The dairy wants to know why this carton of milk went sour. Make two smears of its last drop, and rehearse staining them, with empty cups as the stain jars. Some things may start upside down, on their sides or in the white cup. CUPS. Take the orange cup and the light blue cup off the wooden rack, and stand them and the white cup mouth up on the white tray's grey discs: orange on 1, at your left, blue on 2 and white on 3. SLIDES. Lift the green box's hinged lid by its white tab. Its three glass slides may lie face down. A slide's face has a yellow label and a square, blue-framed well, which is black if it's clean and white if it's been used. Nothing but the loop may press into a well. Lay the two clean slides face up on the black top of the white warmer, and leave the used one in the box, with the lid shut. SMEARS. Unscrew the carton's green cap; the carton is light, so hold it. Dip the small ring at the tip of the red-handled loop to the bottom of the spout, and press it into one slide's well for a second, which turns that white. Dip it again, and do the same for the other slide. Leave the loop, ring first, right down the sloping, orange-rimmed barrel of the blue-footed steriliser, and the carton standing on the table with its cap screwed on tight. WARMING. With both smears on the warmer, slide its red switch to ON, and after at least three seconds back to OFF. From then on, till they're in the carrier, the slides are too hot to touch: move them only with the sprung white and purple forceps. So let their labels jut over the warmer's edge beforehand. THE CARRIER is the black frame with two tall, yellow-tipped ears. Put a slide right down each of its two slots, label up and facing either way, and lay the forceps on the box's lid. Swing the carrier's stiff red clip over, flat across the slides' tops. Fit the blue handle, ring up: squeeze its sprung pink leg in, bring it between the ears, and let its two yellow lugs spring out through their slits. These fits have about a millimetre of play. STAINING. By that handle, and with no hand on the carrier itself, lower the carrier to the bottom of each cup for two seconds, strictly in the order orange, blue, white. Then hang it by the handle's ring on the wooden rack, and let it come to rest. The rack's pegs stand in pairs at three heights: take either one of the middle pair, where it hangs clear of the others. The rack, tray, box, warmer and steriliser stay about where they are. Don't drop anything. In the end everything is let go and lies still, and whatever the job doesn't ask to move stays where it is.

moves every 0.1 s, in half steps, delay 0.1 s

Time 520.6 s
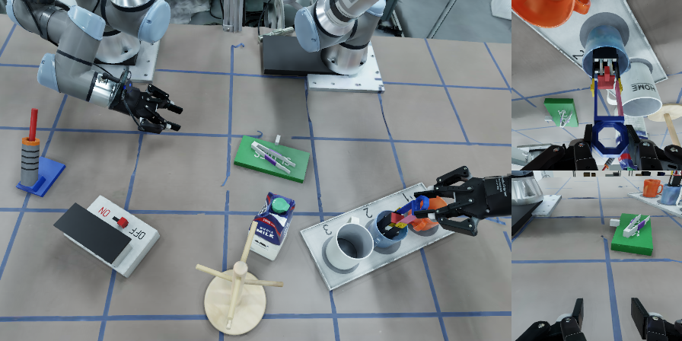C559 R465683397587550500500500400056 L593649321433572517475500403039

L498516499
L498514499
L498514499
L498514499
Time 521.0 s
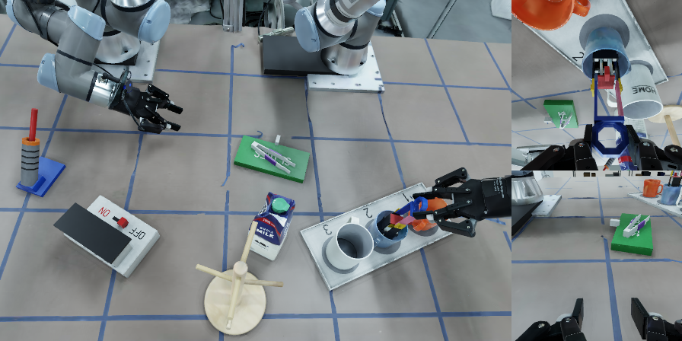C559 R465683397587550500500500400056 L593651321433572517475500403039

L498514499
L498514499
L498512499
L498512499
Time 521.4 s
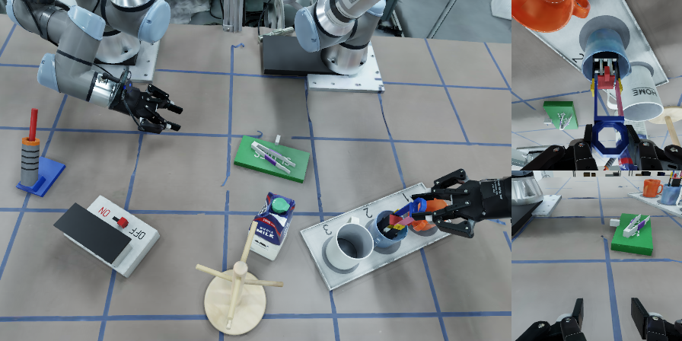C559 R465683397587550500500500400056 L593652321433572517475500403039

L498512499
L498512499
L497514501
L496512500
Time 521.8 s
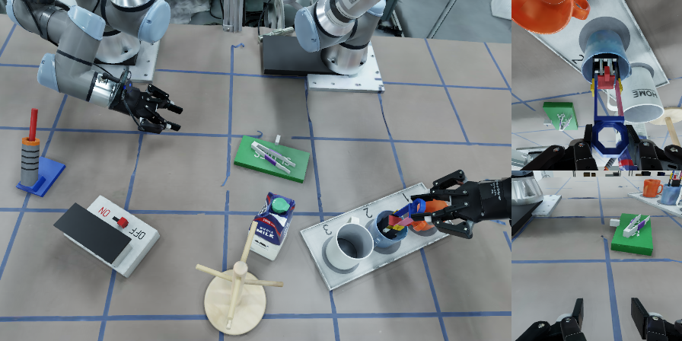C559 R465683397587550500500500400056 L593653321433572517475500403039

L496510500
L498508499
L498506499
L498506499
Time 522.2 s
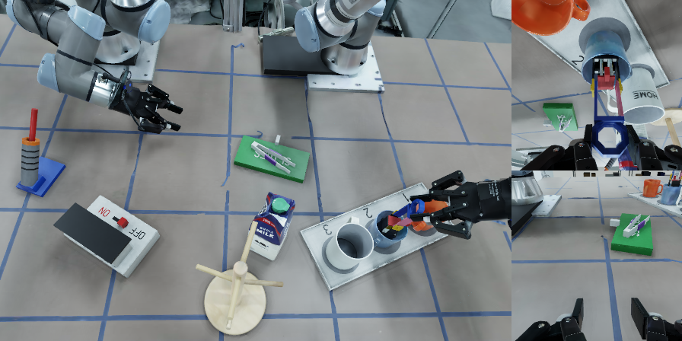C559 R465683397587550500500500400056 L593654321432572517476500403039

L498504499
L498504499
L498504499
L498504499
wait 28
L500492500
L500480500
L500468500
L500462500
L500456500
L500452500
L500450500
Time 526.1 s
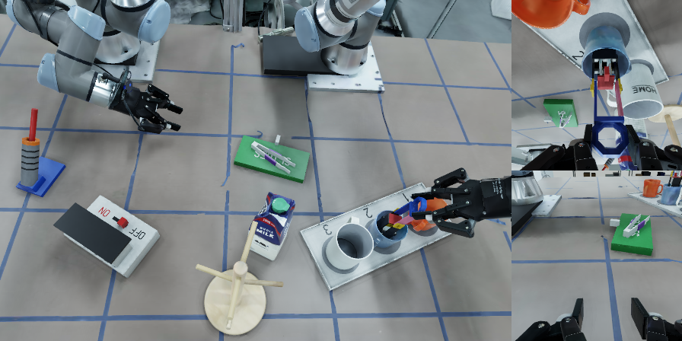C559 R465683397587550500500500400056 L593650321432571518476501403039

L500448500
L500446500
L501446498
L501450498
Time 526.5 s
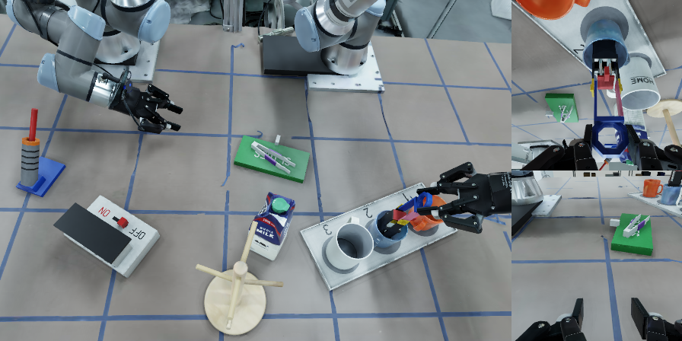C559 R465683397587550500500500400056 L593644321432571518476501403039

L503450499
L502450501
L502448501
L500446500
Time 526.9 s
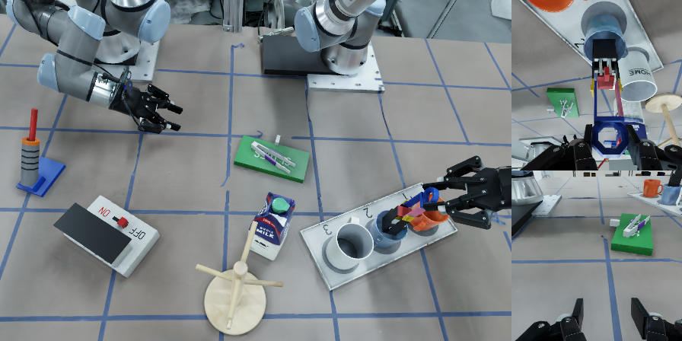C559 R465683397587550500500500400056 L593639321432571518476501403039

L500446500
L500446500
L500454500
L502454501
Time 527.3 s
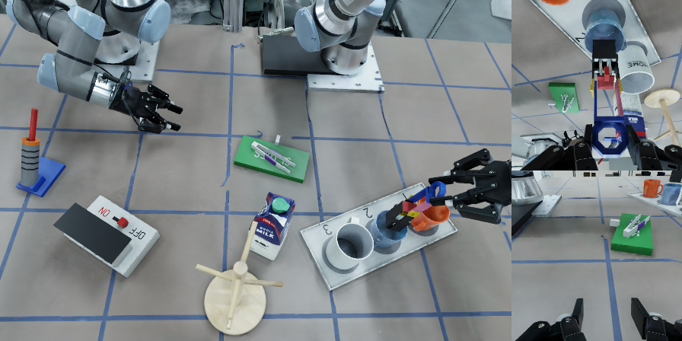C559 R465683397587550500500500400056 L593633321432571518475501403039

L503454499
L503452499
L503462499
L502472501
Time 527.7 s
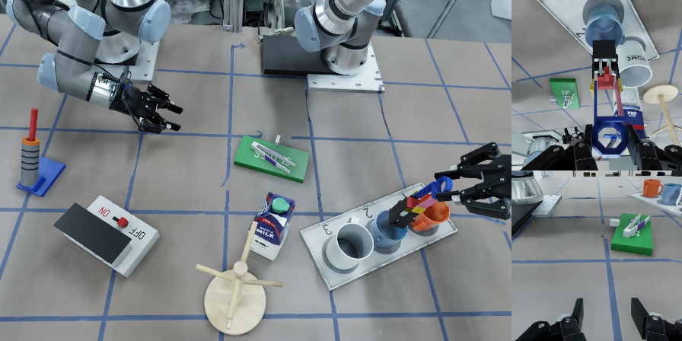C559 R465683397587550500500500400056 L593628321432571518475501403039

L502482501
L500488500
L500492500
L500494500
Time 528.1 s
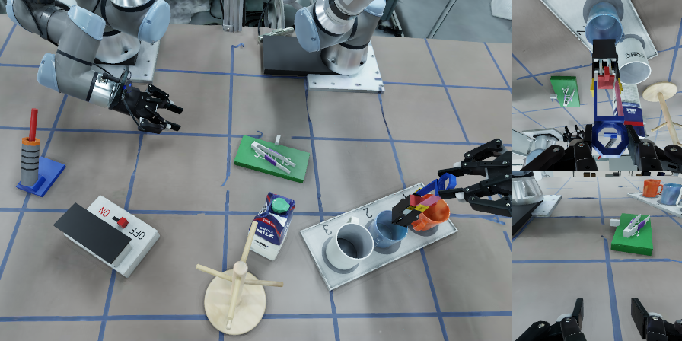C559 R465683397587550500500500400056 L593626321432571518475501403039

L500494500
L500496500
hold
hold
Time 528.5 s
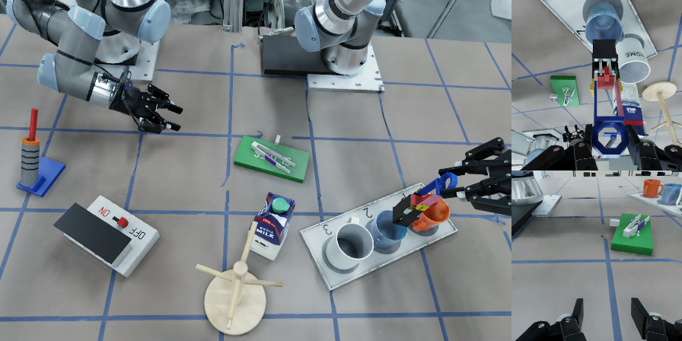C559 R465683397587550500500500400056 L593625321432572517475500403039

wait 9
L449502471499498497490
L350500423
L293498403497498497490
L314496416
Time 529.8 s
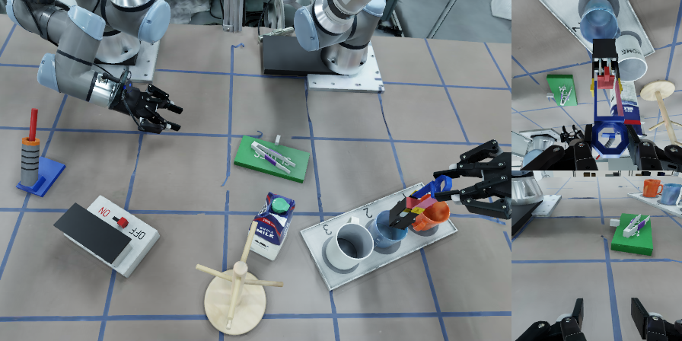C559 R465683397587550500500500400056 L584626316433572517476500403039

L364496442
L420496468
L459498484
L481498493
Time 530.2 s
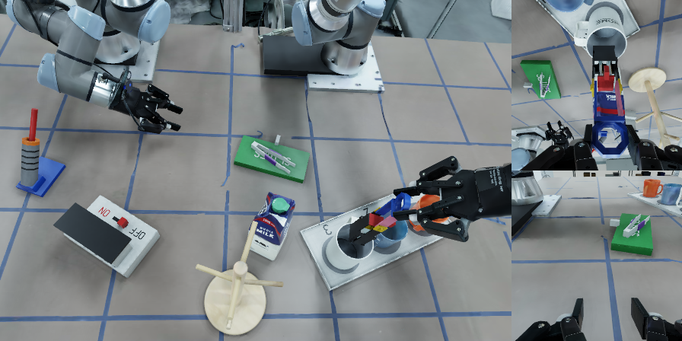C559 R465683397587550500500500400056 L568625309434573516476499403039

L493500497
hold
L504500501
L508500501
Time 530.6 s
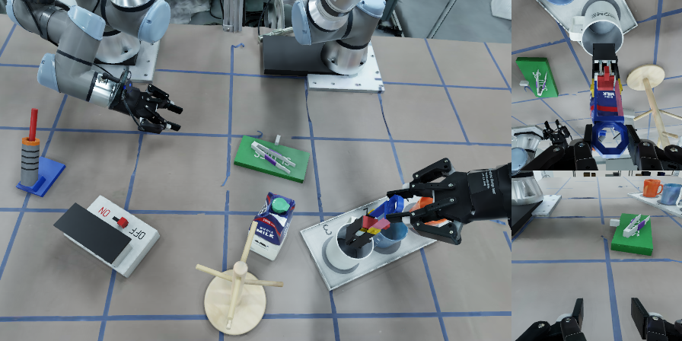C559 R465683397587550500500500400056 L566625308433573516476499403039

L507500503
L507500503
L506500502
hold
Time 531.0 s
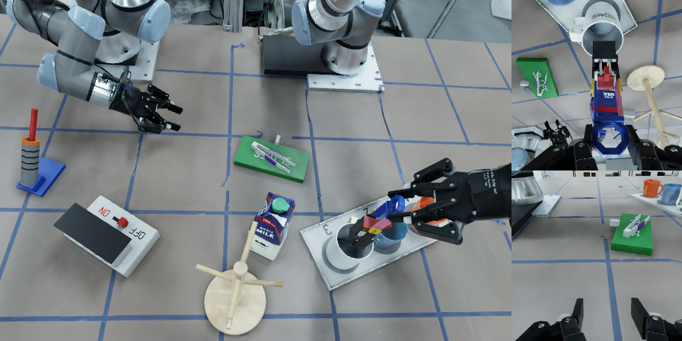C559 R465683397587550500500500400056 L567625308433573516476499403039

hold
hold
hold
hold
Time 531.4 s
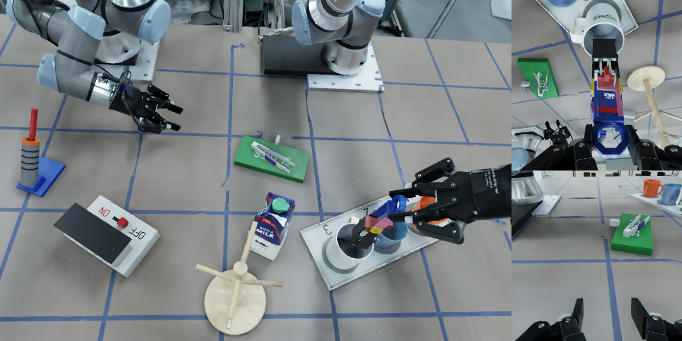C559 R465683397587550500500500400056 L567625309433573516476499403039

hold
hold
hold
L496512499
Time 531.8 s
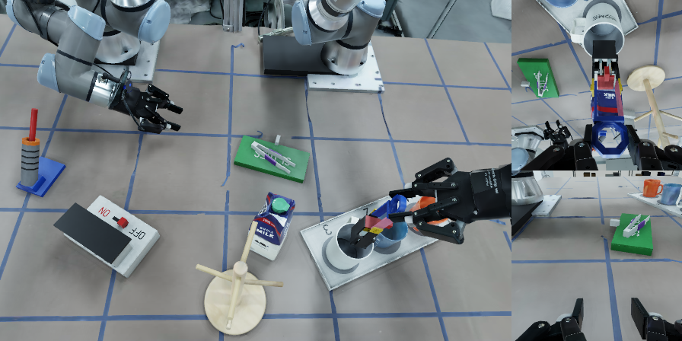C559 R465683397587550500500500400056 L567625309433573516476499403039

L496524499
L496536499
L496536499
L498542499
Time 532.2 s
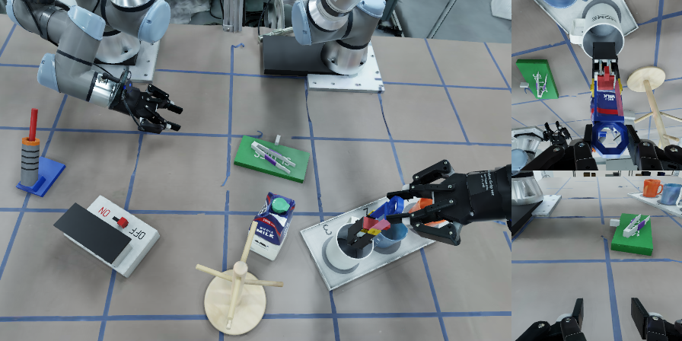C559 R465683397587550500500500400056 L566627309434573516476499403039

L498546499
L500550500
L500552500
L500552500
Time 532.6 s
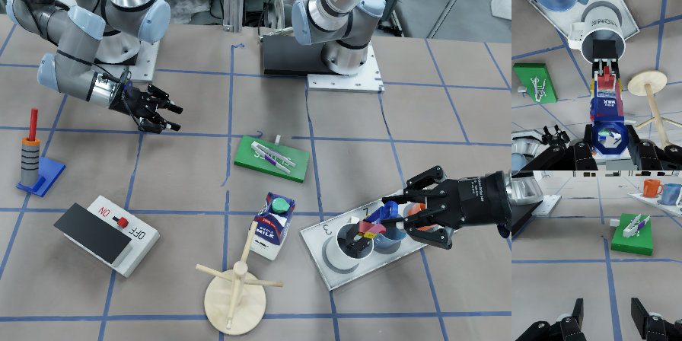C559 R465683397587550500500500400056 L566632309434573516476499403039

L500552500
L500546500
L500546500
L500544500
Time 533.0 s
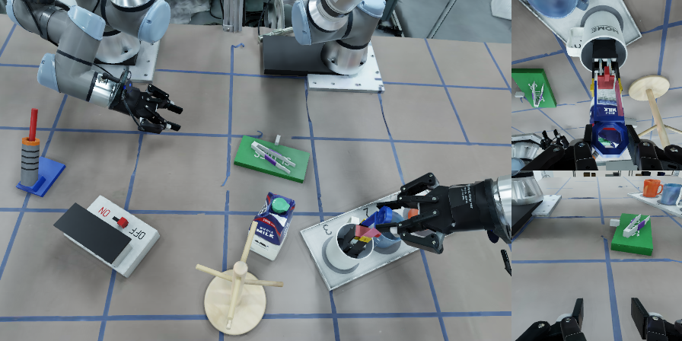C559 R465683397587550500500500400056 L566637309434573516476499403039

L500544500
L500542500
L500538500
L500536500
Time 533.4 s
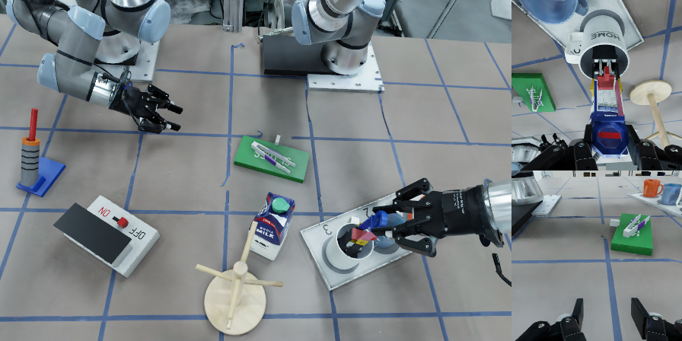C559 R465683397587550500500500400056 L566642309434573516476499403039

L500532500
L500530500
L500528500
L500526500
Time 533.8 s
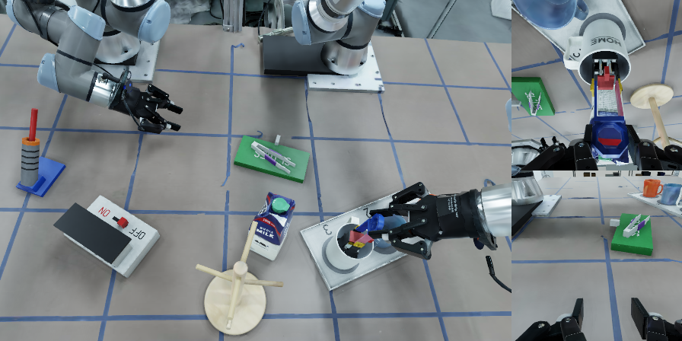C559 R465683397587550500500500400056 L566646309434573516476499403039

L500524500
L500520500
L500520500
L500518500
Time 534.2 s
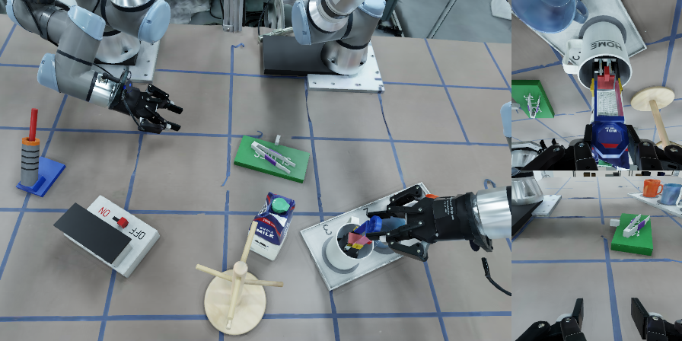C559 R465683397587550500500500400056 L566648309434573516476499403039

L500516500
L500516500
L500514500
L500514500
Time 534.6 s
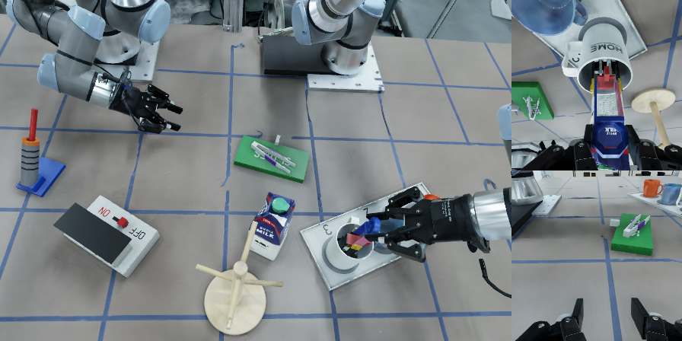C559 R465683397587550500500500400056 L566650309434573516476499403039

L500512500
L500512500
L500512500
L500512500
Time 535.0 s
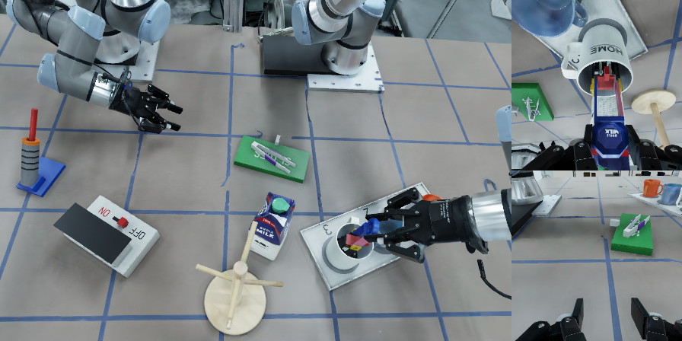C559 R465683397587550500500500400056 L566651308434573516476499403039

L500512500
L500514500
L500514500
L500514500
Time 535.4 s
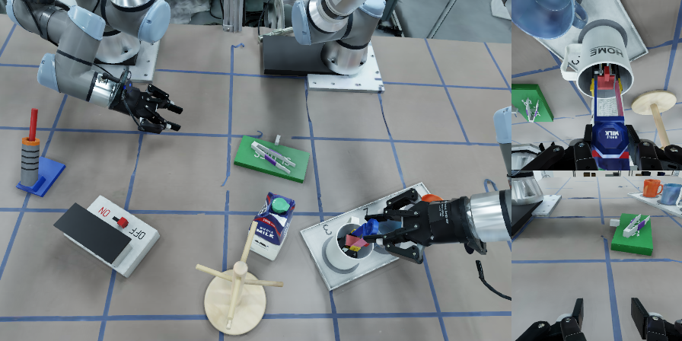C559 R465683397587550500500500400056 L566652308434573516476499403039

L500510500
L502508501
L502506501
L502506501
